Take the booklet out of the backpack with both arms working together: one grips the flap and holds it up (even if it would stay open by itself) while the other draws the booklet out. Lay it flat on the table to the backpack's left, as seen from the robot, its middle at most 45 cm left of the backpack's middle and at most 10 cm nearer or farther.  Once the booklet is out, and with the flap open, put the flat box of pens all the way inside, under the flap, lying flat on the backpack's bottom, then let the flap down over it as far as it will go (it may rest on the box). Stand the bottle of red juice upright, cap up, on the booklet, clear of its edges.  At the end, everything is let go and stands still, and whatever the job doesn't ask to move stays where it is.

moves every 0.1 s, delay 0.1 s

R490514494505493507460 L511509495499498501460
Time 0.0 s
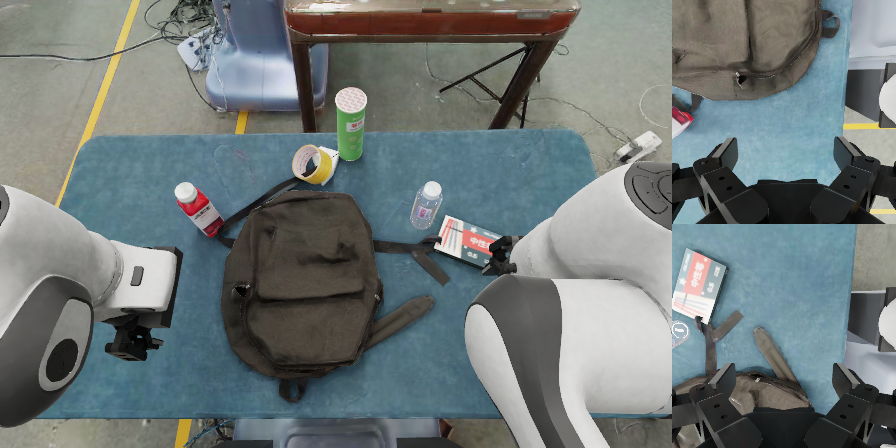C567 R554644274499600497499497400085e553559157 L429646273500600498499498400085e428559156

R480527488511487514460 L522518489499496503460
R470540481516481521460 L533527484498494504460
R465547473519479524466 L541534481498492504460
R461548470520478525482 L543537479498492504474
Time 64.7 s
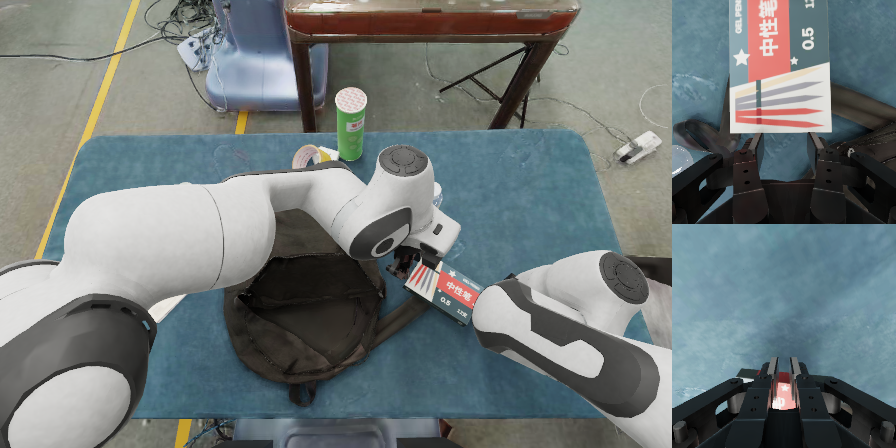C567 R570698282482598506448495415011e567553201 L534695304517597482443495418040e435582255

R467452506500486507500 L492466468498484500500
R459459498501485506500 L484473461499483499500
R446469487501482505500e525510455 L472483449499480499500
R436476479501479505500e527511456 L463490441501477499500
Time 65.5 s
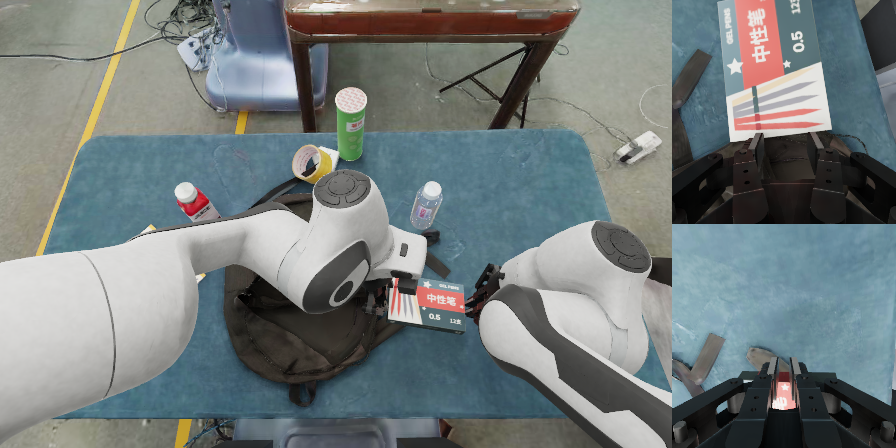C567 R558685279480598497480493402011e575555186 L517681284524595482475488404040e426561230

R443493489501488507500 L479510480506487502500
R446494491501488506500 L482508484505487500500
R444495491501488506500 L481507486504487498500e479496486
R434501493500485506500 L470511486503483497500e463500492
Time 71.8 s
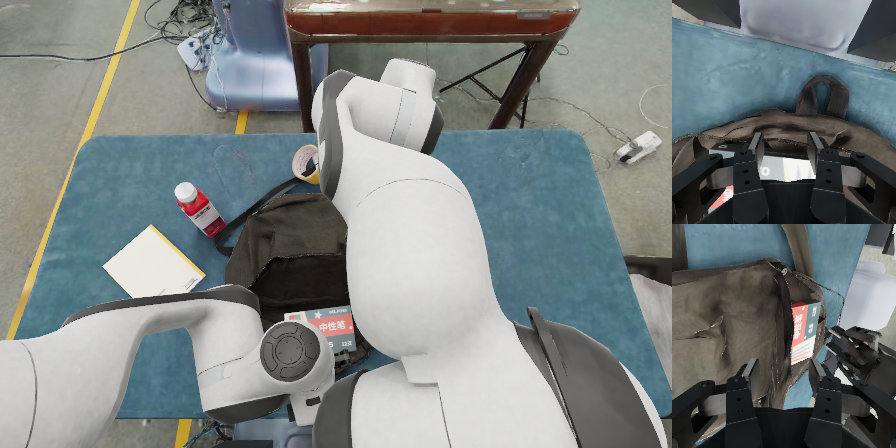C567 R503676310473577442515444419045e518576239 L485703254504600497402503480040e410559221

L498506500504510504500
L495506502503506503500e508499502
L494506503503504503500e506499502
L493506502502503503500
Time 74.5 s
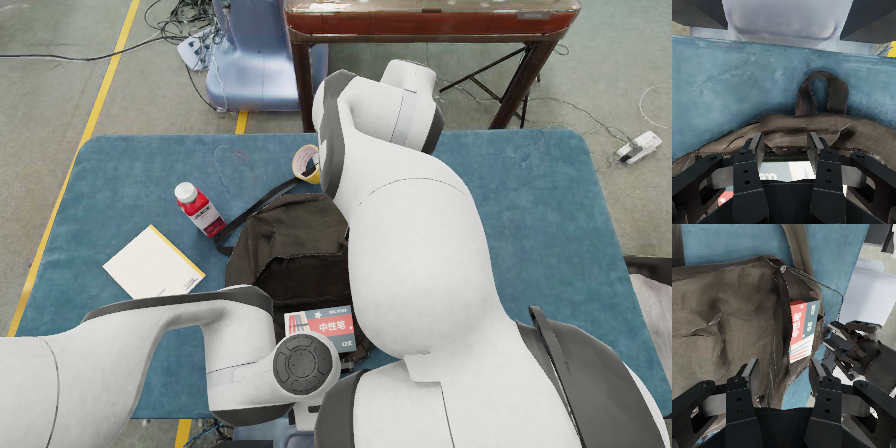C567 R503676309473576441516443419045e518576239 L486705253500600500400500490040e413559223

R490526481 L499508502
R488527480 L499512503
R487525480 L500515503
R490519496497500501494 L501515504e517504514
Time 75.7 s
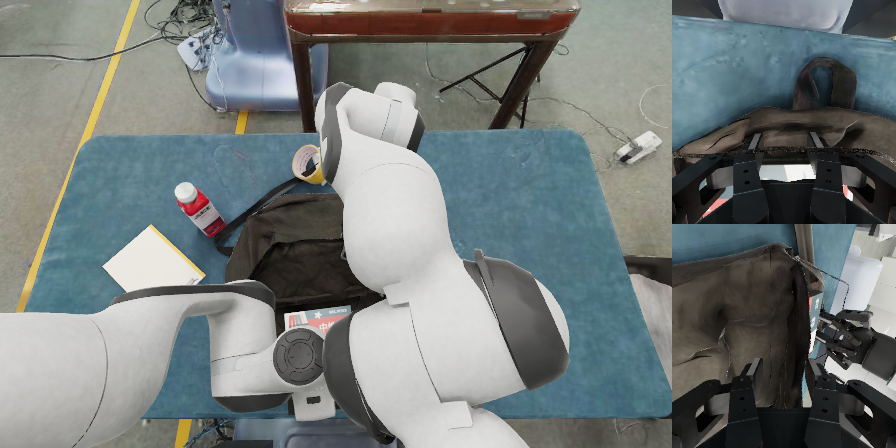C567 R499691311470561426514426434039e519594255 L484711257500600501401500489040e419560228

R495506508498498497500 L504503514e488512519
R494501506 L504504514e486513521
R496501505 L504504515497501500500
R498503504 L504505515497501500500
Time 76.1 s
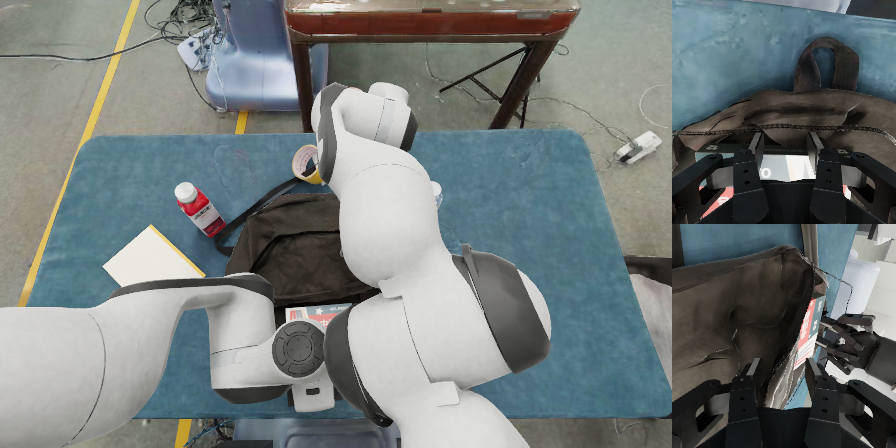C567 R498692313472560425513425435039e518599258 L484711261500600503401501489040e419561229

R500506503 L504506515496501500500
R502506502 L504507514496502500500
R503504501 L504507514496502501500
R502501501 L503508514496502501500
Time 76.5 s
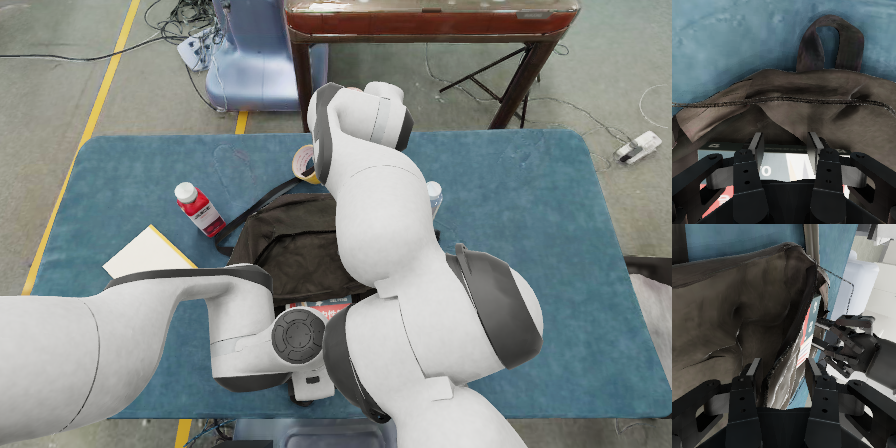C567 R498694314474560424513424436039e518601259 L484711265500600504401501488040e417562230

R501498501 L503508515496503501500
R500497500 L503508511496503500500
R500497500 L503508507496503500500
R500498499 L503496498496503500500
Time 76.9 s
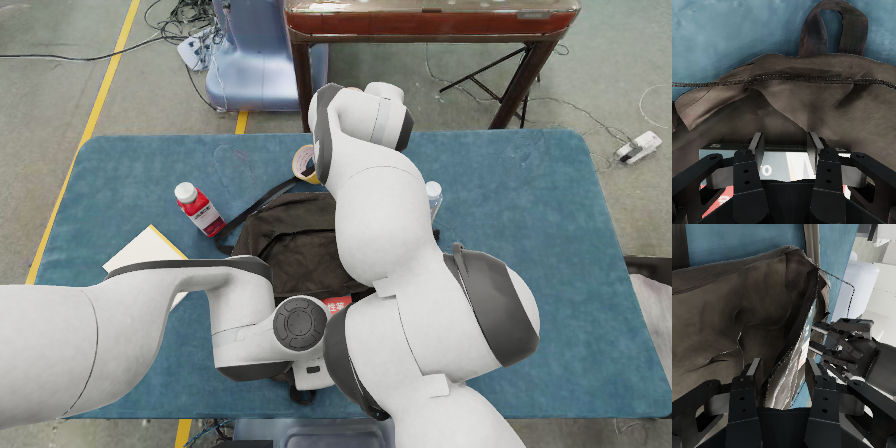C567 R498694314474560424512424436039e518602259 L484711269500600504401501488040e416563232

R499498499 L503485492496503501500
R500489488506500502500 L503474487496502501500
R500479478512499502500 L499468482496501501500
R500472467518499502500 L476460488496502501530e442499464
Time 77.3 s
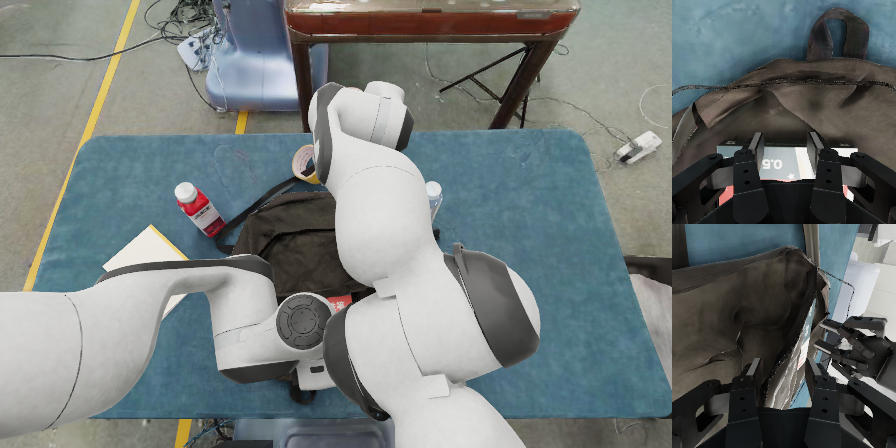C567 R498694314474561425513425435039e517600257 L487705268501600504401502489040e413562229

R499466456523498502500 L456454495496502502530e414511457
R500468447527497503500 L444446502495502500530e392527452
R502474442530496504500e521403403 L443437504494502496518
R504482437531496504500e544408401 L448431505493502492506
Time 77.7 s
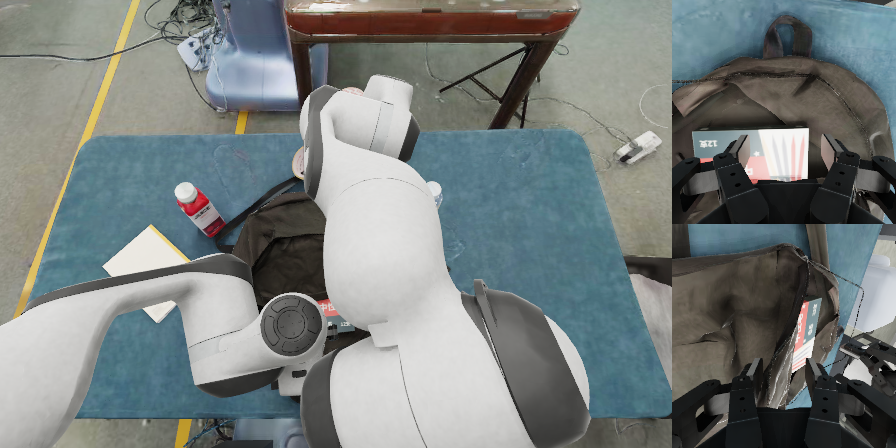C567 R498685311474577442514443419039e516581242 L474694269492600506401492490067e400561215

R505489434532495505500 L451431503494502490500
R504495433532495505500 L456438508494503490500
R501497431531494507500 L459446514494503491500e436551463
R497499433527494514500 L462457528494504493500e459537484
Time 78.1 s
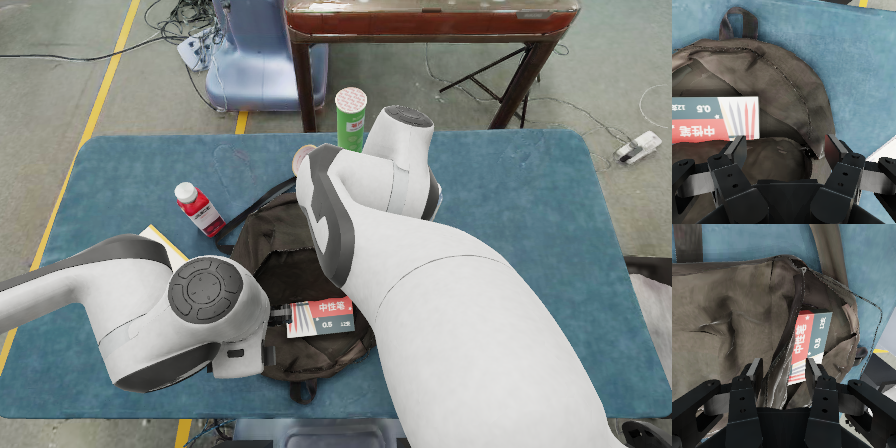C567 R501682301477593472516475404039e529561219 L456676274494600505401495490070e376571199

R491500435524493523500 L465465541495504495500
R491501441522492529500 L467474554495504496500
R493502447522490530500 L467481563495504497500
R494505452522488529511 L467486568494505498500
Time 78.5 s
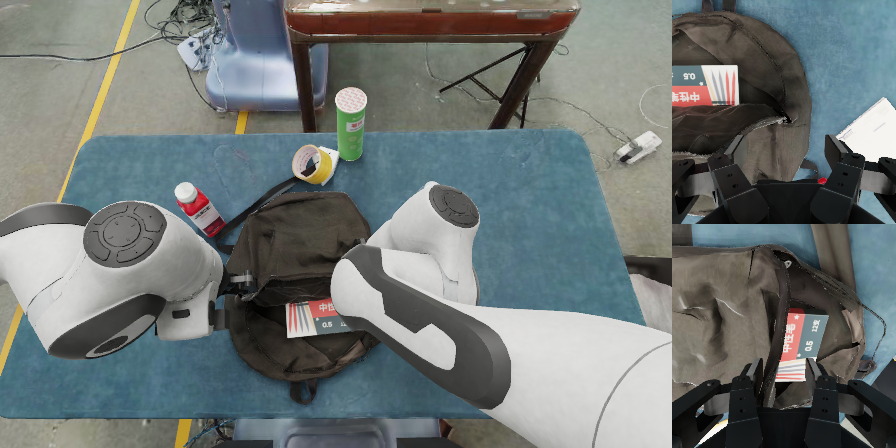C567 R502683288462592494521502402039e562554208 L444666287499600505400499491070e368577196

R490507455521486530511 L467489572494505499500
R486510458520484530511 L467490575495505501500
R483512460519481530500 L467490576495505502500
R480511462519480530500 L466489576495504502500e515505556
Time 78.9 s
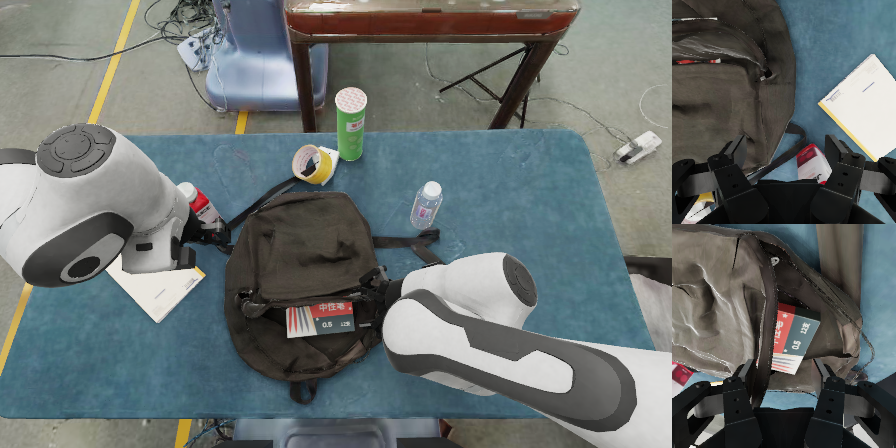C567 R506688279441581505529527408049e589562207 L433662308501600505400502493070e369578205

R479510465520480530500 L466489575495504501500e515509557
R479506471519482528500 L469491568495504501500
R479503475518484526500 L471494561495504500500
R479499481515487521500 L478498545494504500500
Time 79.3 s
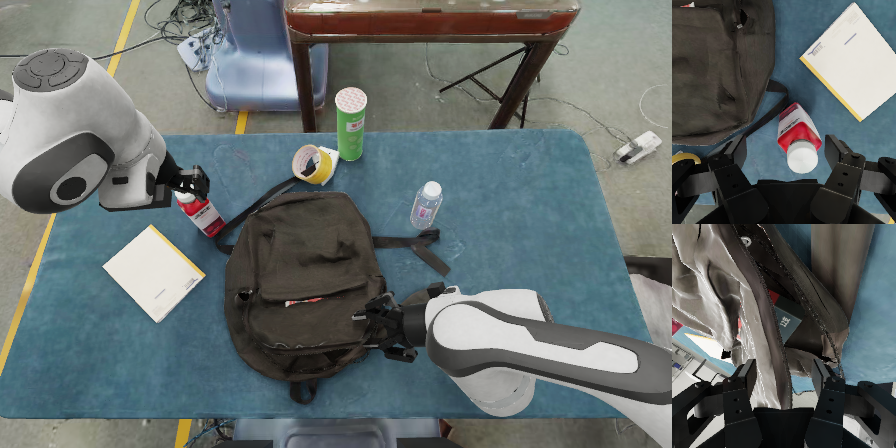C567 R506695270422563503536548419050e612580210 L422658330500600505400500494070e373579218

R480496485513489516500e529542496 L483501533494504500500
R483493491510492511500e517526498 L491504518494504500500
R487492495507495506500 L496506507494504499500
R489493497505497504500 L499509500494504499500
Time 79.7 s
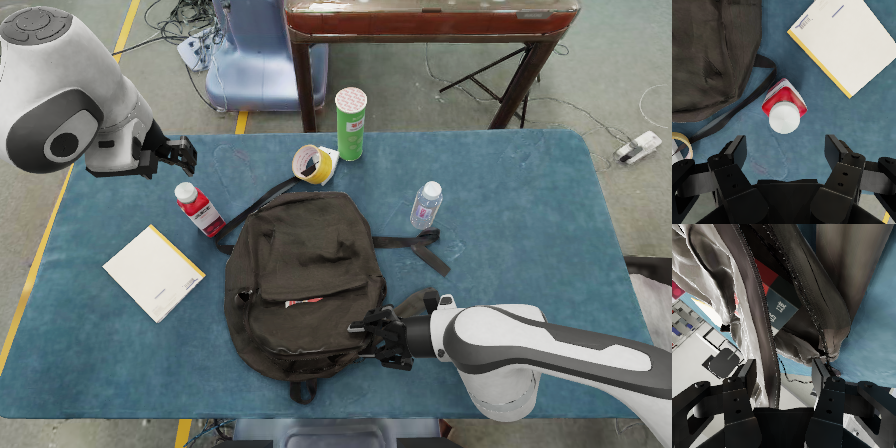C567 R504697266414551501534559427050e621591209 L416655341499600505400499494070e375581226

R490493498504497503500 L499510497494504498500
R490493497504497503500 L499511497494504498500
R490493497504497503500 L499511497494504498500
R491494498503498503500 L501509498495503498500
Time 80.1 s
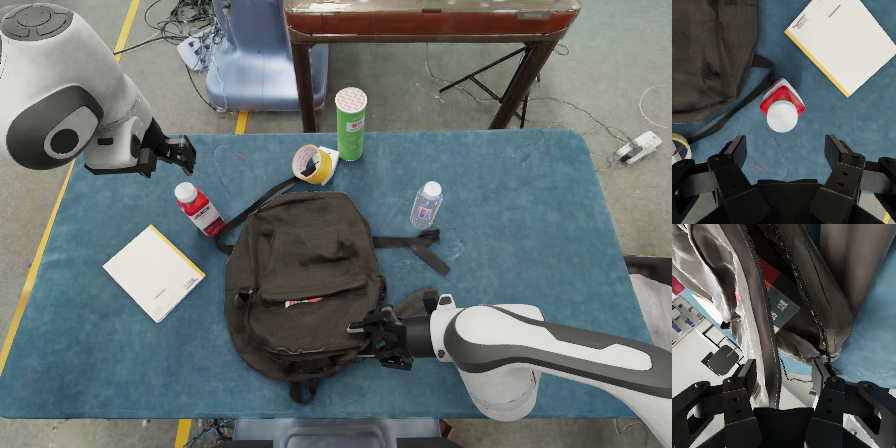C567 R504696266413550501535561429050e622592208 L416656341498600504400498495070e375581227

R492494499502499502500 L504506499496502497500
R493496499 L506503499498501497500
R496498499 L505501499499500497500
R498500498 L503500499
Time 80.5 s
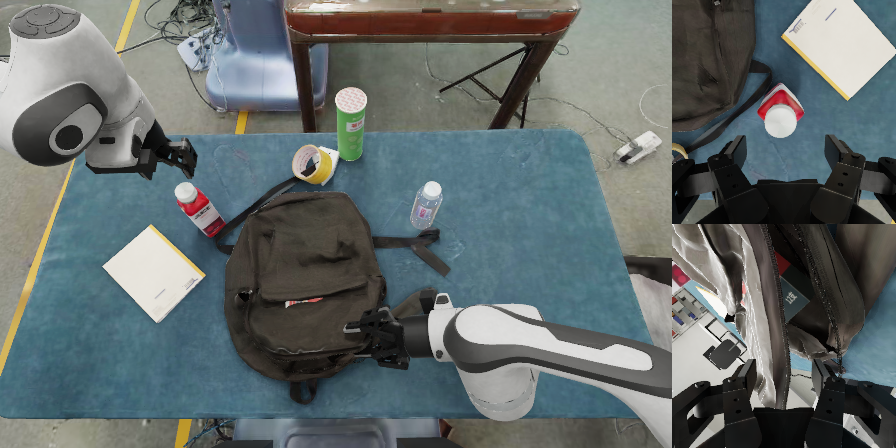C567 R502695266412548501534563430050e622594208 L416658341498600500400498498070e376582228

R500502498 L501499499
R501502498 L500498499
R501502499 L500498499
R501502499 L500498498
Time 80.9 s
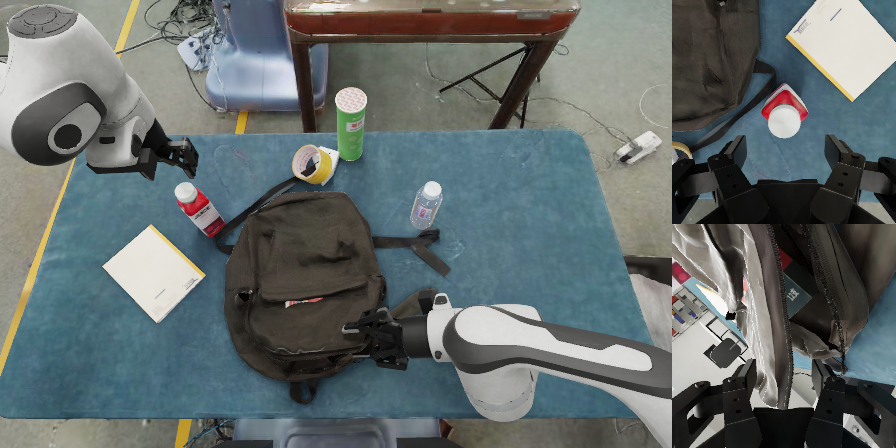C567 R501694266412547500534563430050e623594209 L416658341500600500400500498070e375583229

R501502499 L500499498
R501502499 L500499498
R501502500 L499499498
R502502500 L499499498
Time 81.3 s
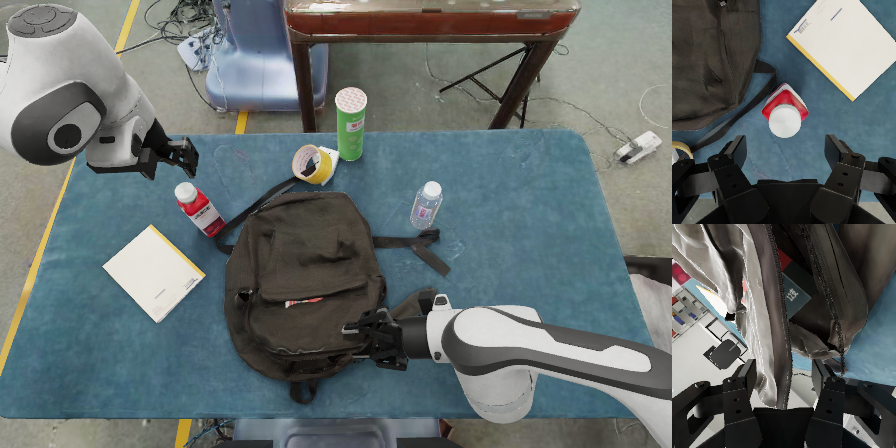C567 R501695266412548501534563430050e623594209 L417658341500600500400500498070e375583229

R502501500 L499500498
R502501500 L498500498
R502501500 L498500498
R502501500 L498500498
R502501500
R502501500
R502501500
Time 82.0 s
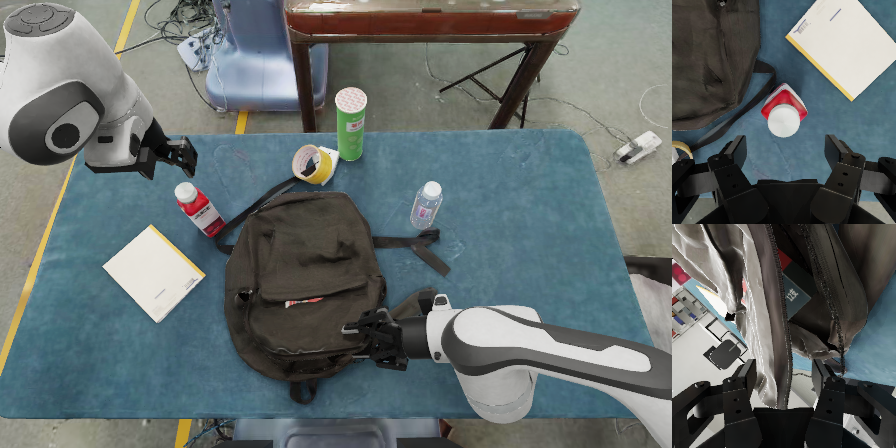C567 R501695266412548501534563430050e623594209 L416657341500600500400500497070e375583229

R502501500 L501501499
R502501500
hold
hold
hold
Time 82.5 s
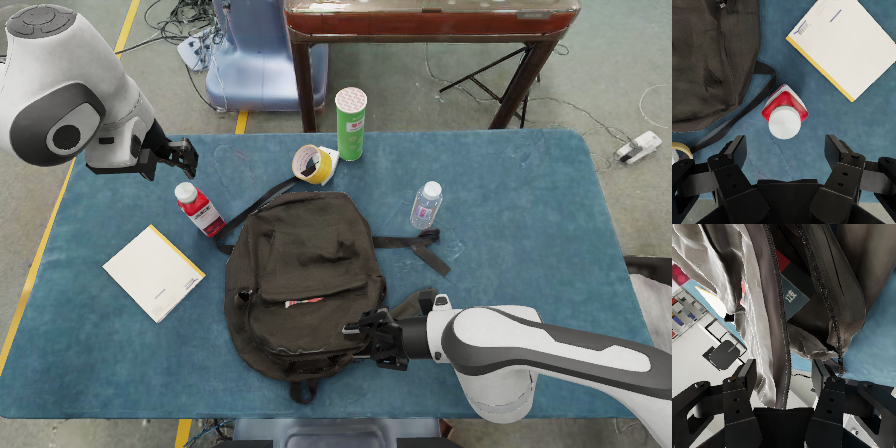C567 R501695266412548501534563430050e622593209 L416658340500600500400500498070e375583228

hold
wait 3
R508495499 L500512500
R517490499 L500524500
R526486499 L500535500
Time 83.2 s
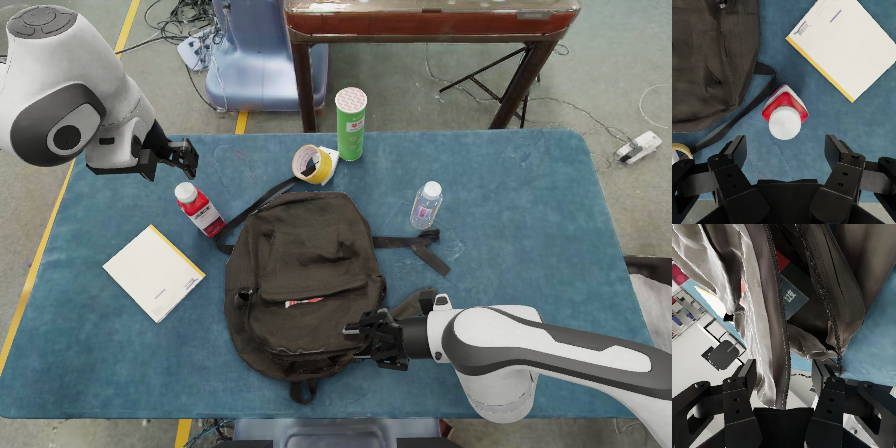C567 R502694266412548500534563431050e622592207 L417658340500600500400500498070e375583228

R532485500 L500542502
R533483500 L500544504
R531482500 L502544506
R526477503 L504535508
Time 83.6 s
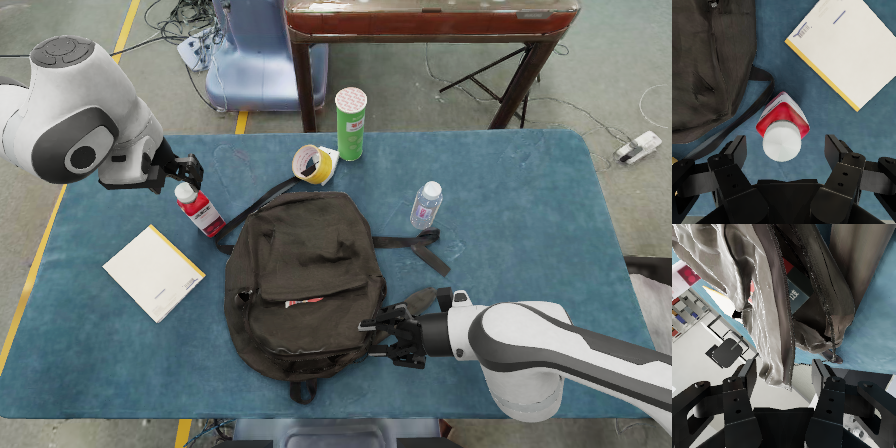C567 R510689267412547501533563430050e620586196 L415668338500600498400500497070e374584229

R523472507 L506528509
R519471509 L507519510
R517473511e486488475 L507513511
R514479509e489491482 L507510511
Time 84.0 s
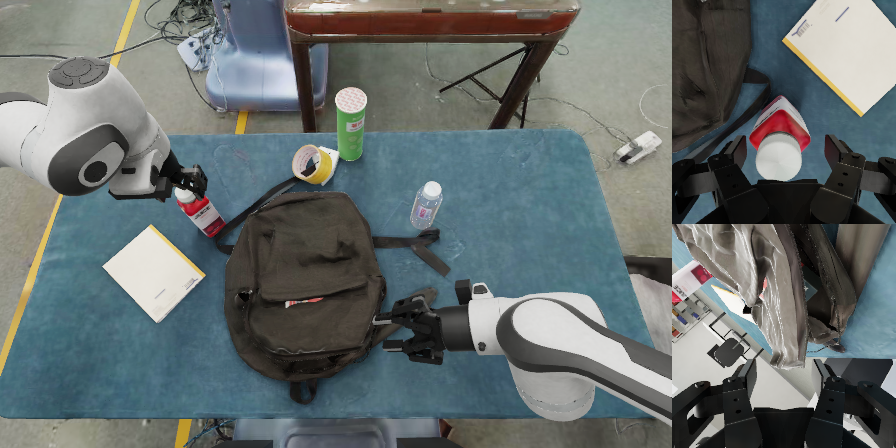C567 R516680268412547501533563429050e616581185 L415675337499600498400499497070e373585229

R512485508 L506509511
R509492505 L506509511502500499460
R506496504 L506509511502500499460
R505499503 L507508510501500498460
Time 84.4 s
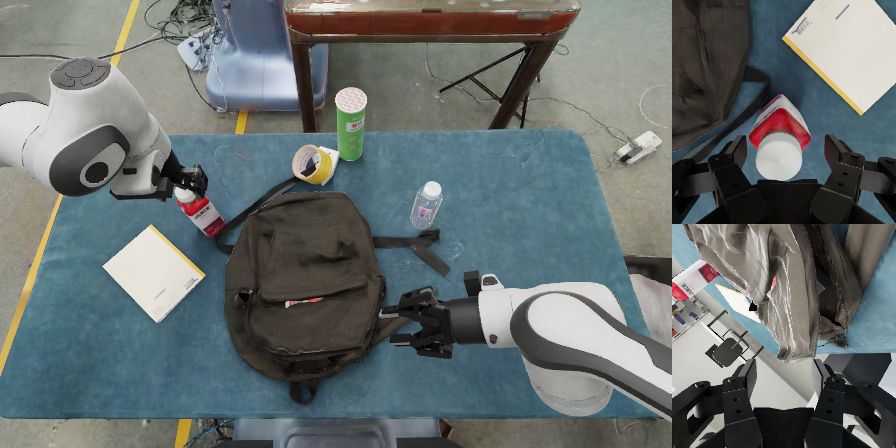C567 R518676270412548500534563430050e613579181 L415675338499600499400499497062e373585230

R504499503 L505506508501500498460
R504499503 L501503506500500499460
R504499503 L499503504500500499461
R504499503 L499503504500500499462
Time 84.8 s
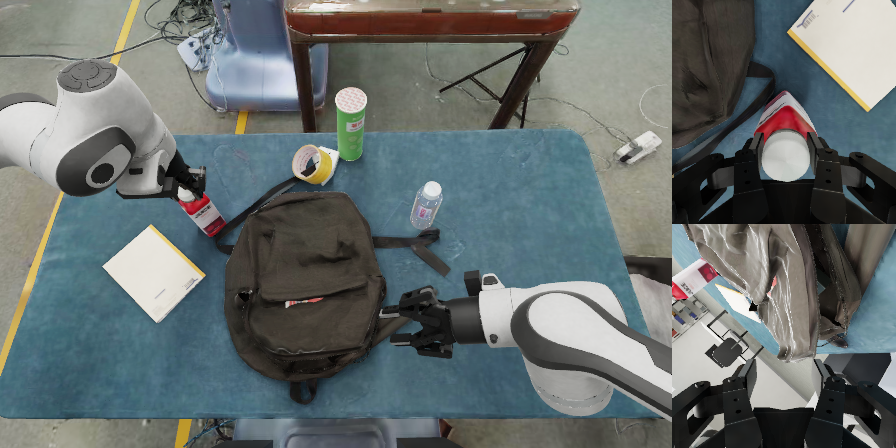C567 R518675270412548500534563430050e613579181 L417676339499600500400499497038e373587231

R504500502 L499503504500500499462
R502500501 L499503503
L499503503
L499503503
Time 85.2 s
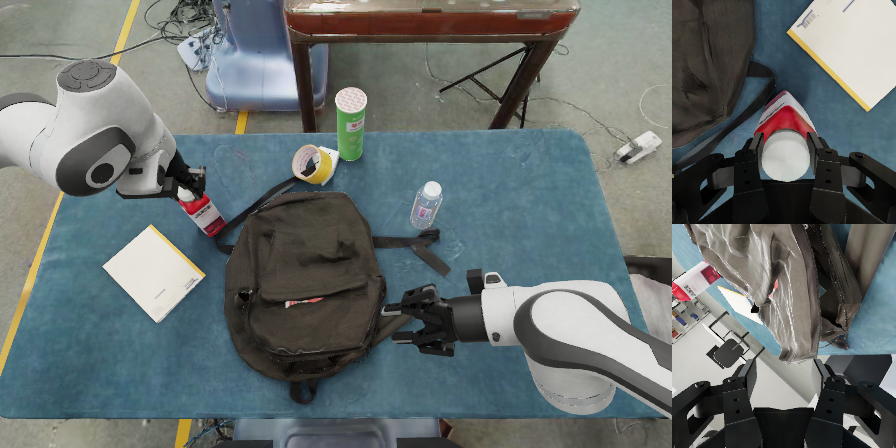C567 R519675271412548501534563430050e613579181 L417676339499600500400499497038e373587231

L499503503
L499497503
L499491503
L499485503
L499478503
L488477493
L478476483
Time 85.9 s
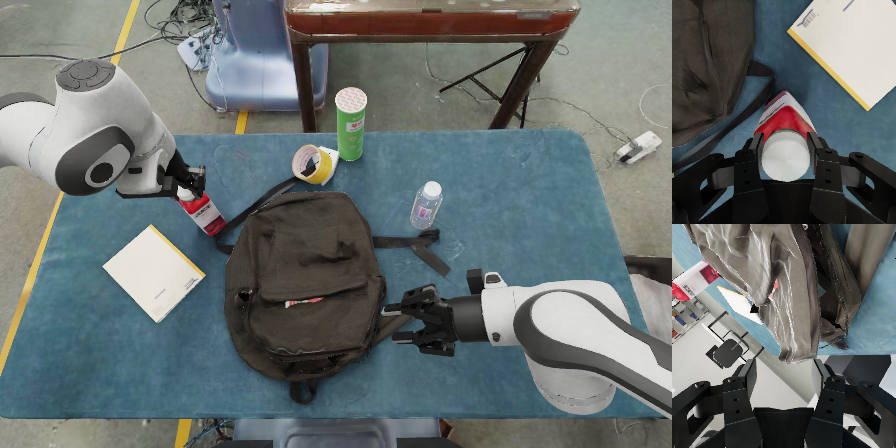C567 R519675271413548501534563430050e613579181 L417676340500600501400500497038e372587230

L467476472
L461478463
Re496495501 L459481458
Re496495502 L461484456
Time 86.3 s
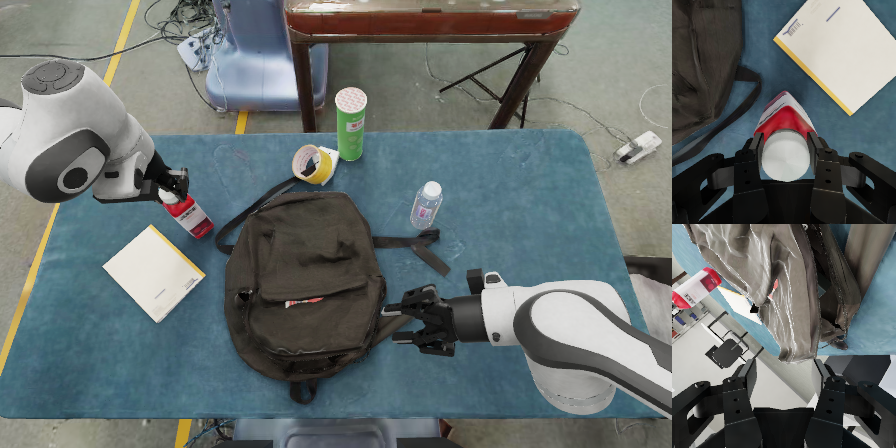C567 R519675271413549501534563430050e613579181 L408672335500600501400500495038e369586223

L464488456499503500490
L467490457499503500490
L468493458499503500490
L468495459499503501490
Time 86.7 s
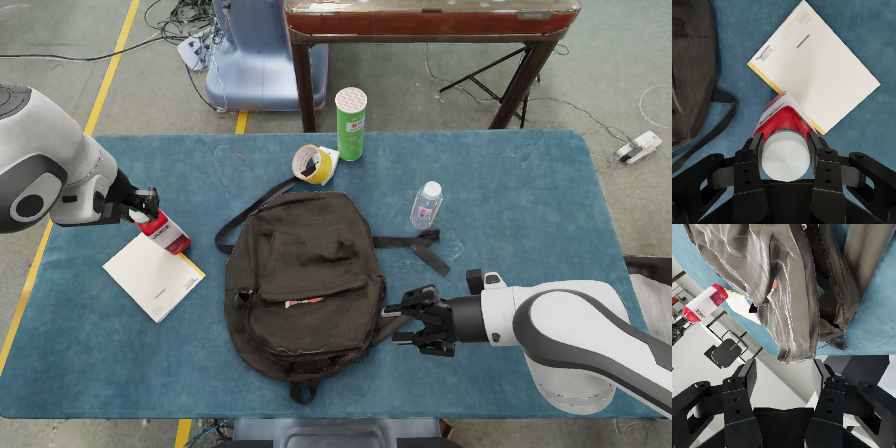C567 R519675271413549500535563430050e613578181 L397672324501600501400501495038e365585211

L471496463500503501490
L473496466500503501490
L480495473500503500490
L486495479501503500490
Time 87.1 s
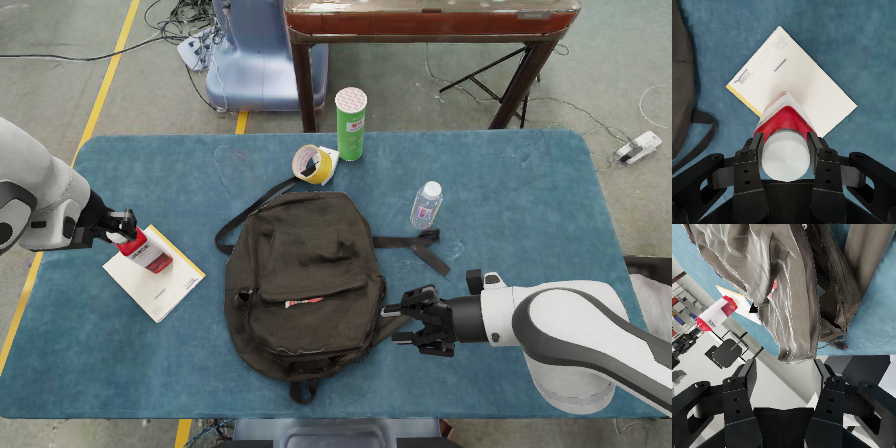C567 R519675271413549501535563430050e612578181 L387673314500600499400500495038e363584201

Re497496500 L493493487501503500490
Re497496500 L498492492501503500490
L501491494501504500490
L501491495501504501490
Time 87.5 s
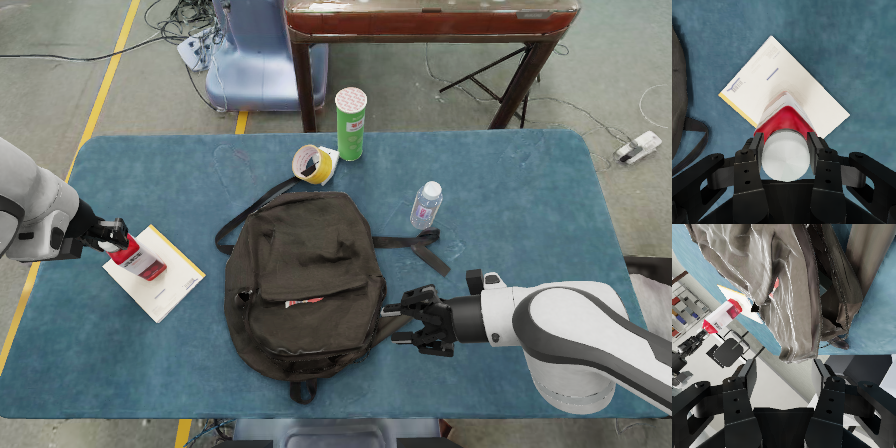C567 R519675271412548501534563430050e612577181 L385674311501600499400501494038e362585197

L501491495501503501490
L500492495501503501490
L499493495
L498495495
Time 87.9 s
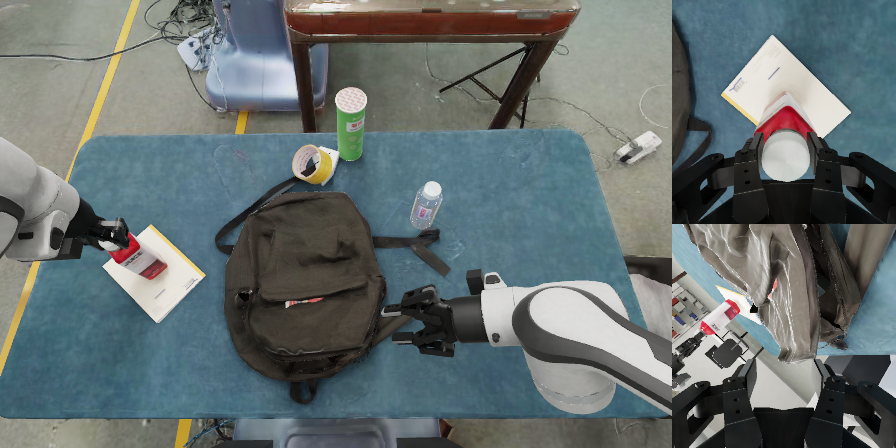C567 R519675271413549501534563430050e611577181 L385672311501600500400501496038e362585196

L498498496
L499500497
hold
hold
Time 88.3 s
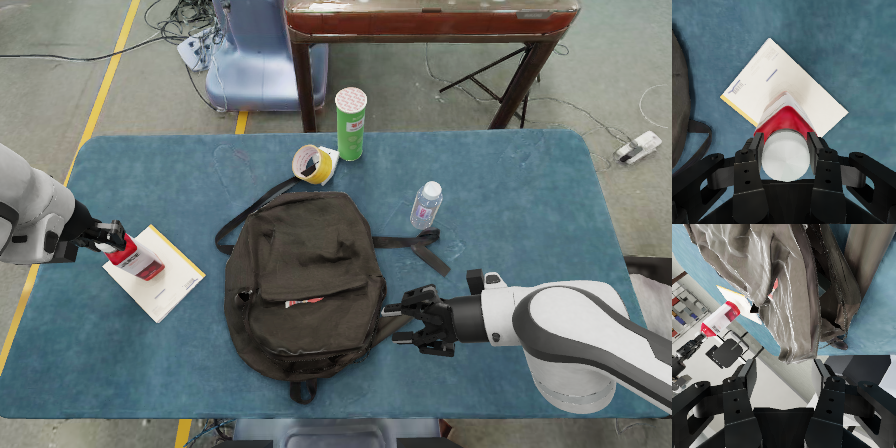C567 R519675271413548501534563430050e611577182 L385671310500600501400500497038e362584194

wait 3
L500503501
L500506501
L500509501
L500512501
L500513502
L500514503
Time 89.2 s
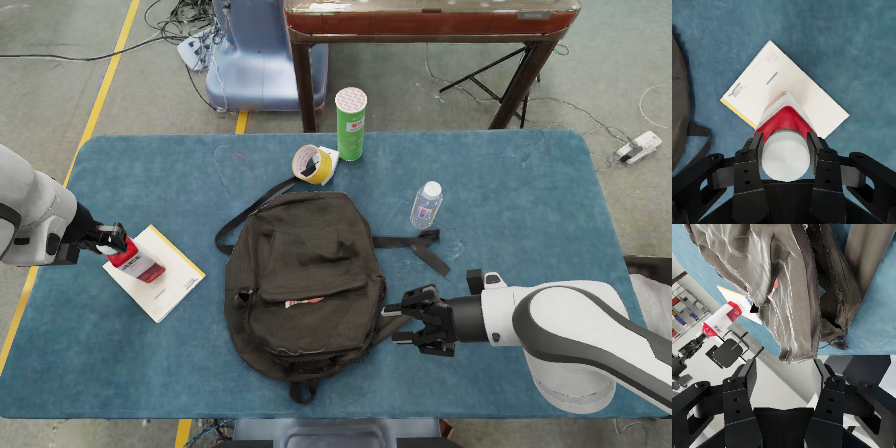C567 R519675271413548501534563430050e611577182 L385673309500600500400500498038e362585194

L501514505
L501514506
L502515507
L502517507
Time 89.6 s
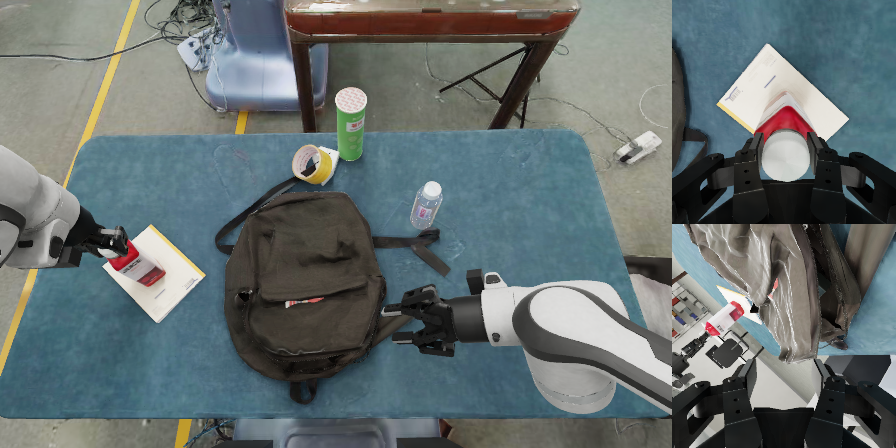C567 R519675271413548501534563430050e611577182 L384675309500600499400500498038e362585194

L502520507
L500500500500500500490
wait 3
L500501500500500500530
L500501500500500500530
L500501500500500500530
L499501500500500500524
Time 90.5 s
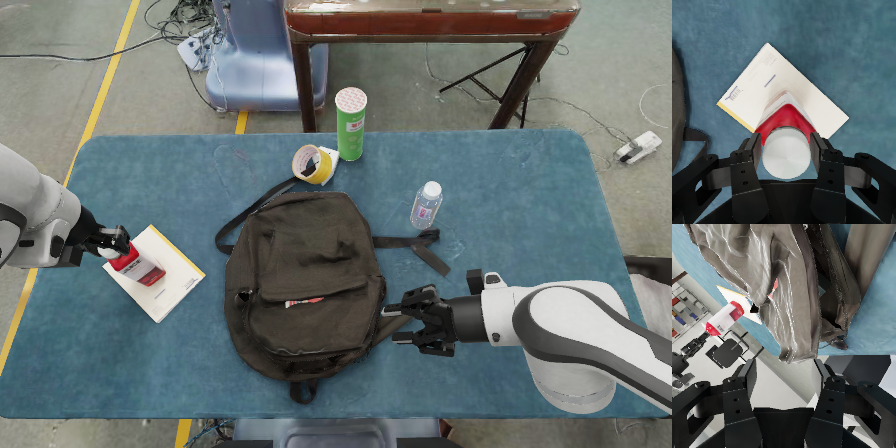C567 R519675271413548501534563430050e611577182 L385674309499600499400499499050e362585195

L499502499500500500512
L498503498
L498503499
L499503499
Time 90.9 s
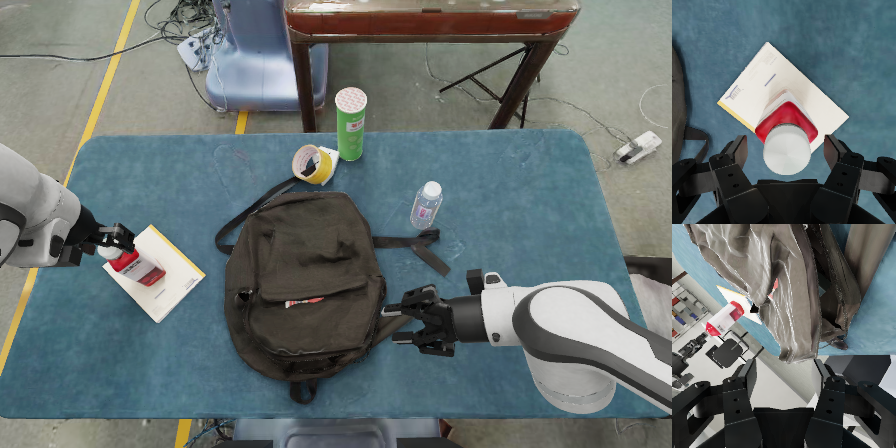C567 R519675271413548501534563430050e611577182 L385674309499600499400499499068e362585194

L500503499
L500503499
L501503499
L501502500
L501481500
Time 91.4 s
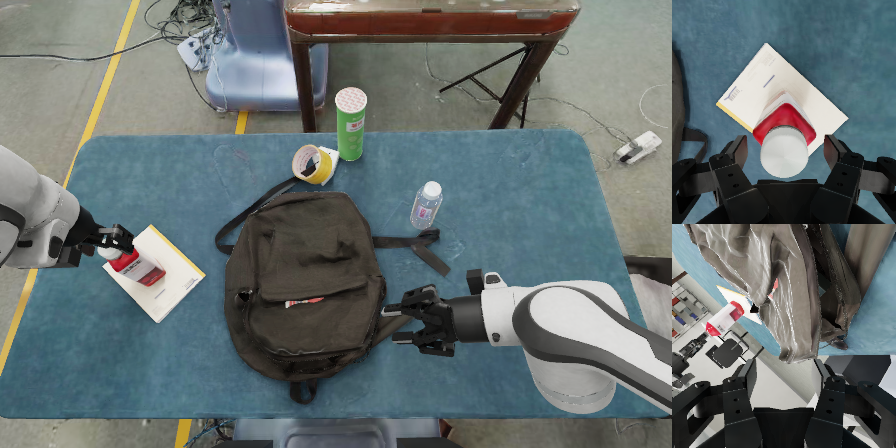C567 R519675271413548501534563430050e611577182 L384674308499600499400499499068e362585194

L501461501
L501441500
L499430498
L497446498
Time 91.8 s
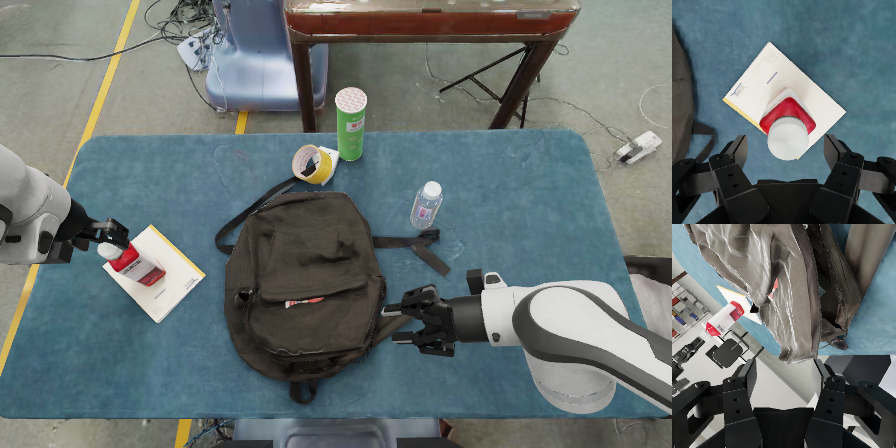C567 R519675271413548501534563430050e611577182 L385666309500600501400500499068e363583192

L497467498497499500500
L498486498496499500500
L499494497496499499500
L499495497497499499500
